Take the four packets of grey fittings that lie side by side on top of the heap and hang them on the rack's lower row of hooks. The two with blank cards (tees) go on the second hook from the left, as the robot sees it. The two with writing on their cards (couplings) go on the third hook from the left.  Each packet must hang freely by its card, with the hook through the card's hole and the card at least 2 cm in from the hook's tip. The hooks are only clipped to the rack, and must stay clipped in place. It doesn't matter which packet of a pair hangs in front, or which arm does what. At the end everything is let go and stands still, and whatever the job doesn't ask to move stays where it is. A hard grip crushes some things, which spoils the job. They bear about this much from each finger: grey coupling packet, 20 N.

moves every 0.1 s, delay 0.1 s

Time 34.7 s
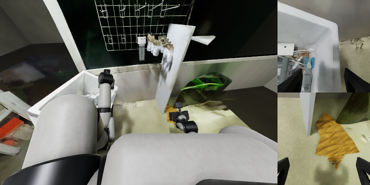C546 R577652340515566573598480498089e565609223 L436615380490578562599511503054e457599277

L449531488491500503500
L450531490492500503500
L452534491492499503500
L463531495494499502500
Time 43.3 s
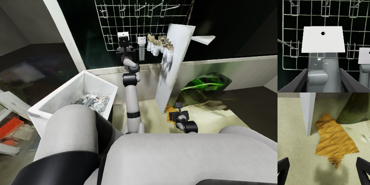C546 R577652340515566573598480498089e565609223 L478539388484469594599495515040e492602273

L501501505
L502502506501502502500e506499501
L502501506500503502500e506499502
L501501503
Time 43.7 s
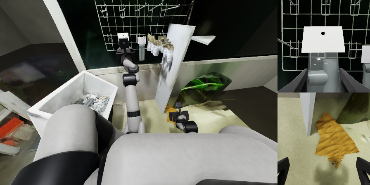C546 R577652340515566573598480498089e565609223 L478540391485467593599497515040e493601273

L501502501
L503501500
L503501500
L503501500
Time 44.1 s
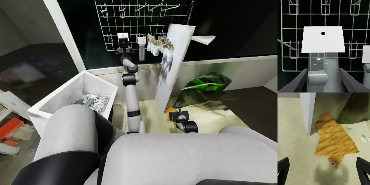C546 R577652340515566573598480498089e565609223 L477540391486468594599498514040e493601274

L502502500
hold
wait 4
L501501502500500501500
L502502504
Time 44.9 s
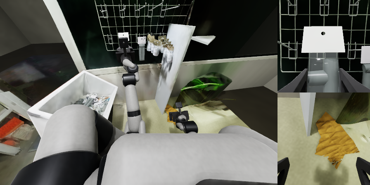C546 R577652340515566573598480498089e565609223 L478540391487467594599498513040e494601274

L502504504500500502500
L499502503
L498501503500500502500
L499501503
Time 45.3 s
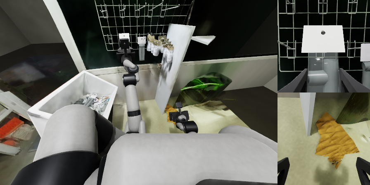C546 R577652340515566573598480498089e565609223 L478541393487467594599499513040e493601274

L499501503
L499501503500500502500
L499501502
hold
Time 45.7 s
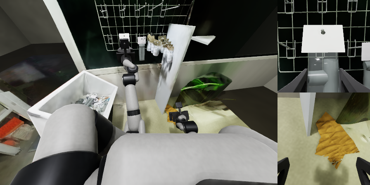C546 R577652340515566573598480498089e565609223 L478541394488467594599500513040e493601275

hold
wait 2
L500500501
L499501502
L499501503499501501500
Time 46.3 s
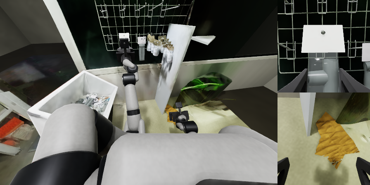C546 R577652340515566573598480498089e565609223 L478541394488467594599501513040e493600275

L499501502
hold
hold
hold
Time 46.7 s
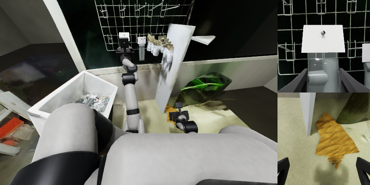C546 R577652340515566573598480498089e565609223 L478541395489467594599502512040e493600275

L500502500
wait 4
L500502503
L499503506501500500500
L498503508503500501500
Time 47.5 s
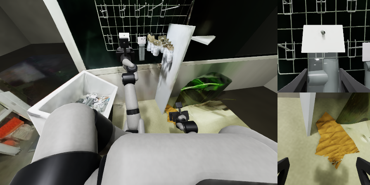C546 R577652340515566573598480498089e565609223 L477541395489468594599503512040e492600276

L499503508505500500500
L500503508506500500500
L499504509507500500500
L496503512509499500500
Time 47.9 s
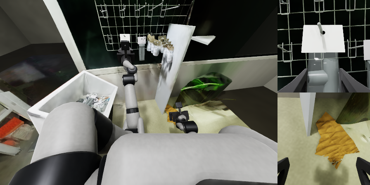C546 R577652340515566573598480498089e565609223 L478543399491462592599504511040e492599277

L496503515510499500500
L495503518507499500500
L495503519503499499500
L497500511
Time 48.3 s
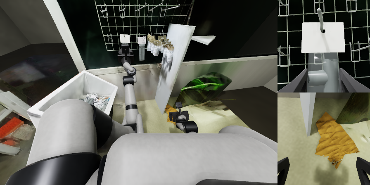C546 R577652340515566573598480498089e565609223 L477546406492453588599505512040e490597282

L497501509
L495504510
L495504512
L497503507
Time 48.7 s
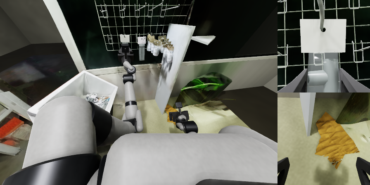C546 R577652340515566573598480498089e565609223 L476546410492453588599505512040e490594286

L497502505
L497502505
L497503506
L497503506
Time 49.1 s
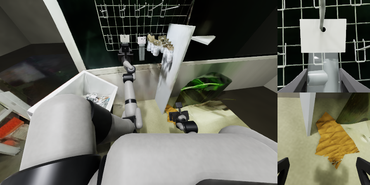C546 R577652340515566573598480498089e565609223 L475547413492453588599505512040e489592288

L496503507
L497504505
L498502502500499499515
L498501500500499499515
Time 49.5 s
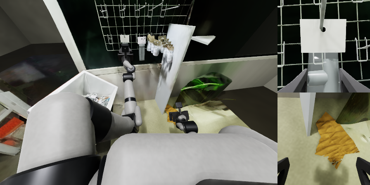C546 R577652340515566573598480498089e565609223 L475548416492453588599505512042e489591290

L498501500500499499510
L498500499
L498500499
L498501499
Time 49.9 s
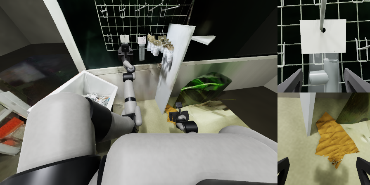C546 R577652340515566573598480498089e565609223 L475548416491453588599504512053e489590290

hold
L499502500
L499502500
hold
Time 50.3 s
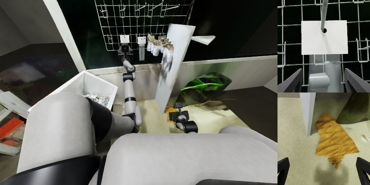C546 R577652340515566573598480498089e565609223 L475548416491453588599504513053e489590290

hold
hold
hold
hold
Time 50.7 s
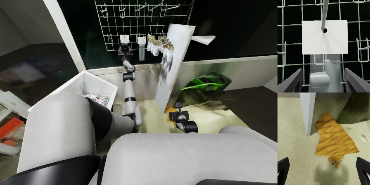C546 R577652340515566573598480498089e565609223 L474548416491453588599504513053e489591290

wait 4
L502508489
L504515477498500500500
L505525477490500502500
L504532484483501504500
L500529487481501506500
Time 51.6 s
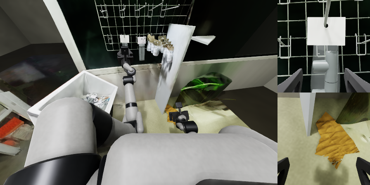C546 R577652340515566573598480498089e565609223 L474552409489460591599504514053e490596283

L501527488480501506500
L497527489480501506500
L495527489480501505500
L490529488480501505500
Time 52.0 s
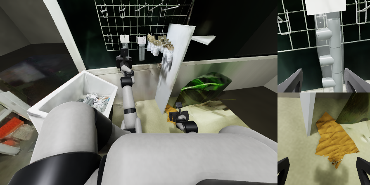C546 R577652340515566573598480498089e565609223 L472562404490486599598514512053e489601277

L490528488481501505500
L485528487481500504500
L483529486480500504500
L478527485480500504500
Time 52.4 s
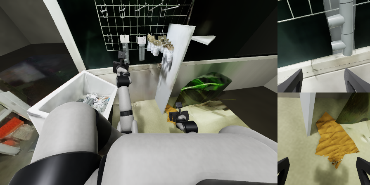C546 R577652340515566573598480498089e565609223 L466574399490514598598521507053e484602275

L475525485481500504500
L469524484482499503500
L468526484481499503500
L464527483481499503500e457495503
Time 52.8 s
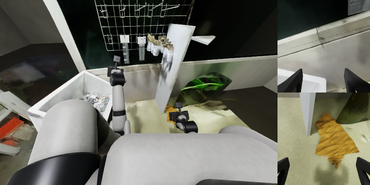C546 R577652340515566573598480498089e565609223 L456586392488541591597525501053e474602275

L461527482481499503500
L457530481481499502500
L457531480481500501500
L455530480481499500500
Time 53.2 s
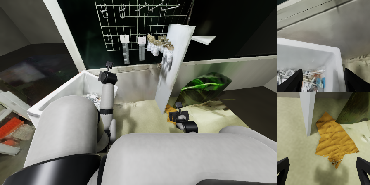C546 R577652340515566573598480498089e565609223 L439598385485563576596527496053e457599276

L454530480482499500500
L453529480483499500500
L452529479484499500500
L452529480485499499500
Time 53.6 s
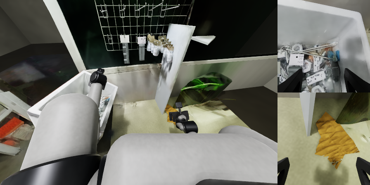C546 R577652340515566573598480498089e565609223 L421611377484580558596526491053e441593274

L452529481486499499500
L454529483487500499500
L456530485488500498500
L465527490492500498500
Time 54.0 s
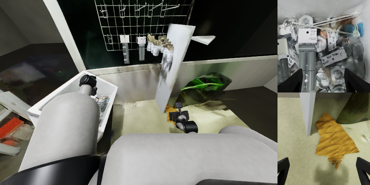C546 R577652340515566573598480498089e565609223 L401625369484590540597522488053e432588273

L474523494495500498500e502500505
L489513499
L499504501
L504499503
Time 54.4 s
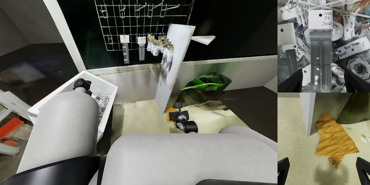C546 R577652340515566573598480498089e565609223 L391632366485593533597520488053e431586274

L502498502
L502499502
L502499502
hold
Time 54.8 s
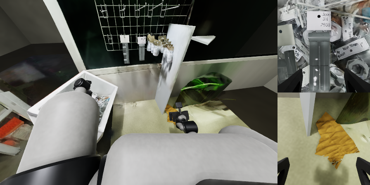C546 R577652340515566573598480498089e565609223 L392632366486593533597519488053e431586274

hold
hold
hold
L497511506501499501500
L493522511501498502500
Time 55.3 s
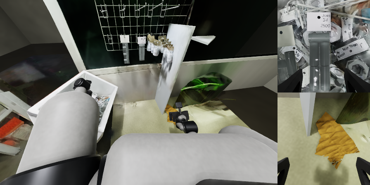C546 R577652340515566573598480498089e565609223 L392632367486593534597520487053e432586275

L492529511501497501500
L494526509
L495519509501498501500
L497510506
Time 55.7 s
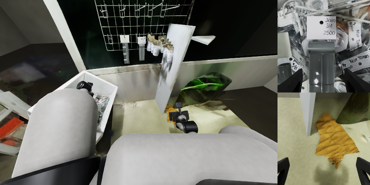C546 R577652340515566573598480498089e565609223 L389641371484592534597521489053e437586280

L498509504
L496511503
L496512503
L499511503
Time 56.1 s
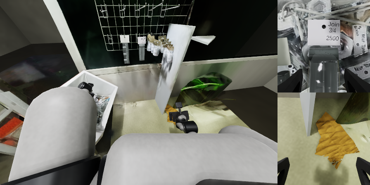C546 R577652340515566573598480498089e565609223 L388645373483592535597522489053e439585283

L499506502
L499505502
L498507502
L498509502
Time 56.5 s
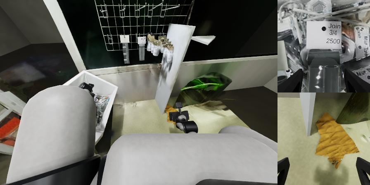C546 R577652340515566573598480498089e565609223 L388647374483592535597522489053e440584285

L499509502
L499506502501499500495
L500503501501499500495
L499502500500499500495
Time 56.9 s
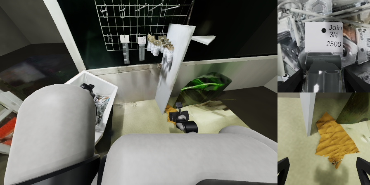C546 R577652340515566573598480498089e565609223 L387649374483592535597522489050e441582287

L499502499500499500495
L499502499500499500495
L500503499500499500495
L499503499500499500495
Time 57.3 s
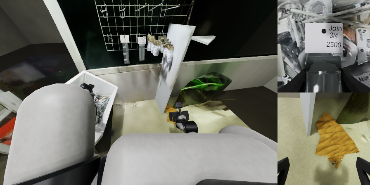C546 R577652340515566573598480498089e565609223 L387649375483592535597522490043e441582287

L500502499
L500503499
L500502499
L500502499500500500507
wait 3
L506486499502500501500
L512471496503500501500
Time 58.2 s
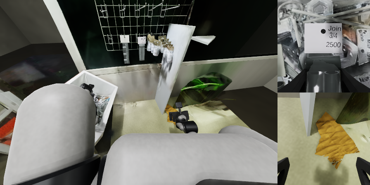C546 R577652340515566573598480498089e565609223 L388648375482592536597522491042e441583286

L520461497506500502500
L522458497508500504500
L528458501510501504500
L530458503512500503500
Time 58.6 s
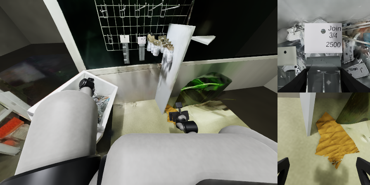C546 R577652340515566573598480498089e565609223 L396629376479586547596527495042e441590278

L532459505513500503500
L534459507514500503500
L536461508514500503500
L539462508515501503500
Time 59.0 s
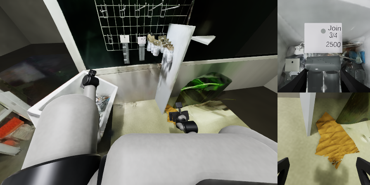C546 R577652340515566573598480498089e565609223 L408610379475574563595531500042e445596274

L541464508515501502500
L542465508514501501500
L544466508514501500500
L544466507515501499500
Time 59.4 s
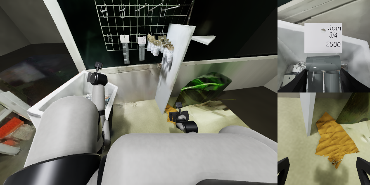C546 R577652340515566573598480498089e565609223 L425594382475558578594533506042e454600274

L545469506514501498500
L546469506513501498500
L548468506514501498500
L548469506514501498500
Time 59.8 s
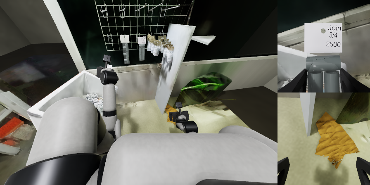C546 R577652340515566573598480498089e565609223 L444581385478543588595529510042e467602275

L541478504511501497500
L533482502508501497500
L529483501507500498500
L520488501505500499500
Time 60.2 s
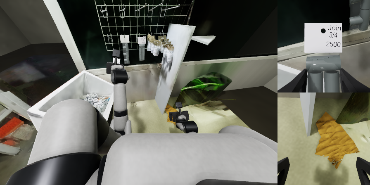C546 R577652340515566573598480498089e565609223 L460571387481531593596524512042e477602276

L520489501505500498500
L525488501506500498500
L535485502507501497500
L521492502505500498500
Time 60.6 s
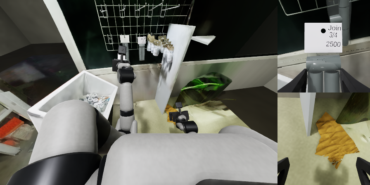C546 R577652340515566573598480498089e565609223 L471565387483523596597520513042e484601276

L520493501504500498500
L527491501505500497500
L537486502506501496500
L522491501504500497500
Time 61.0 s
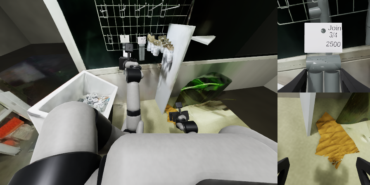C546 R577652340515566573598480498089e565609223 L481560388483517597598515514042e490600276

L522492501504501497500
L529490501505501497500
L537488502505501496500e524493498
L523491501503500497500e520494498
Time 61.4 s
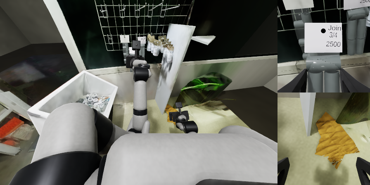C546 R577652340515566573598480498089e565609223 L492556388485511598599510514042e496598275

L519491501502500497500
L522489501503499497500
L525489501504500497500
L521491501503500497500
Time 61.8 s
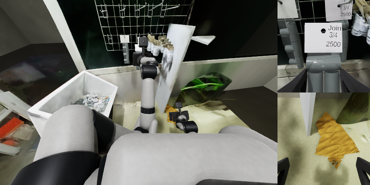C546 R577652340515566573598480498089e565609223 L501552389485508599599506514042e503595276

L512496501
L518490502502501498500
L523483503503500497500
L519487502
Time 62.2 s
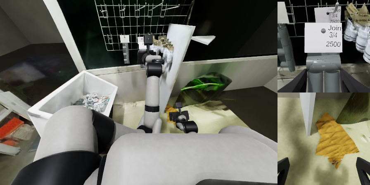C546 R577652340515566573598480498089e565609223 L508549390485507599599502515042e506593276

L506494500
L499498499
hold
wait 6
L498492503498500503500
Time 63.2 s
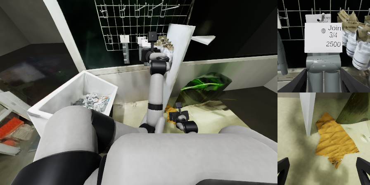C546 R577652340515566573598480498089e565609223 L512546390486506599599500514042e508590278

L497484506497500506500
L499484508498501504500
L502490508
L502500509
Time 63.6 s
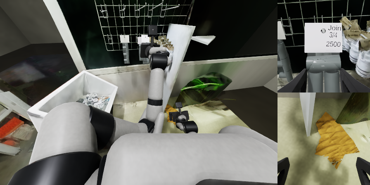C546 R577652340515566573598480498089e565609223 L510541392484506599599505515042e508588282

L502502506
L503502505
L503504506501501499500
L503506507
